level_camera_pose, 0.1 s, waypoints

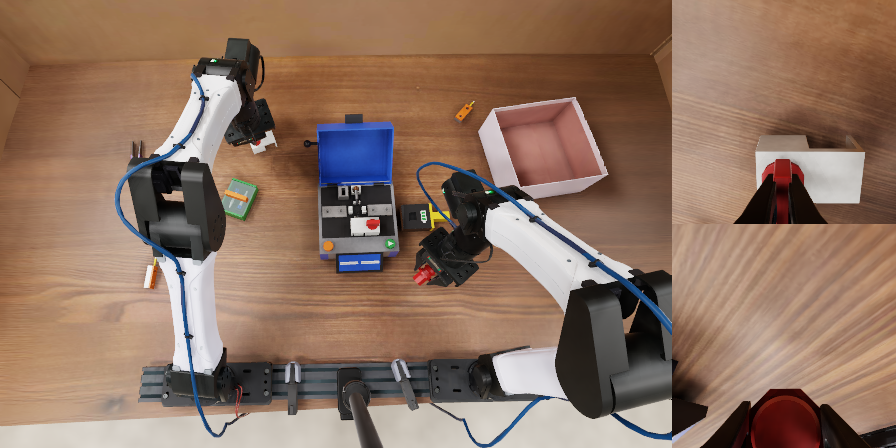R 180 741 136, -31 92 -25, 62 0 -79, 34. L -180 737 440, -4 99 16, 93 -2 36, 7. Camera 787, 0 95 31, 100 0 0
R545685284469592475562500421034 L455684360496599516593498536007

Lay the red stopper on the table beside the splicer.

R544690279460588473554499416028 L452687359494599514592501538000
